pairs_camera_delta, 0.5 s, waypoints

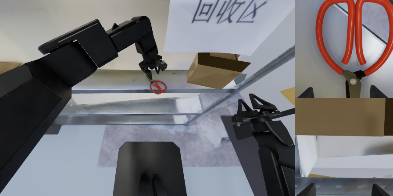R 448 4 417, -6 -88 48, -1 -48 -88, 51. L 37 -129 510, 27 58 76, -76 62 -20, 50. Base. Camera 436, 0 -50 -87

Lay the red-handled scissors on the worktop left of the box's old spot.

R: position x=-2 y=+6 z=-4 rotation rx=+0.1 ry=+0.0 rz=+0.0 grip=-1 | L: position x=-14 y=+5 z=+5 rotation rx=-4.0 ry=-3.7 rz=+2.0 grip=-1 | base forward=+0 left=+0 turn_left=+0.0
